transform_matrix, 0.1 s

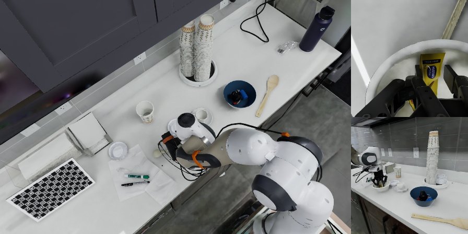R 524 59 16, 0 1 -100, 97 -24 -1, 35. Camera 202 323 1241, 36 -25 -90, -63 -77 -5
matrix: 0.242 0.970 -0.004 0.524 0.970 -0.242 0.006 0.059 0.005 -0.005 -1.000 0.016; gripper: 0.035

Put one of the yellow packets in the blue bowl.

matrix: 0.225 0.974 0.003 0.520 0.974 -0.225 0.002 0.059 0.003 0.002 -1.000 0.015; gripper: 0.000
